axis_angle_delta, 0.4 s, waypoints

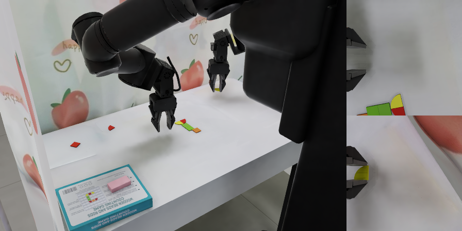R 452 -247 47, 0 0 -100, -56 -83 0, 23. L 342 105 46, 0 0 -100, -25 -97 0, 35. Camera -466 644 674, 69 -50 -52, -59 -81 0

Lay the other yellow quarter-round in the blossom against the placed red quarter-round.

right position: -0.5 3.5 0.1; rotation: 0.01 0.01 1.00 26.5; gripper: 1.9
left position: 1.7 3.8 0.1; rotation: -0.03 -0.03 -1.00 4.1; gripper: 3.7
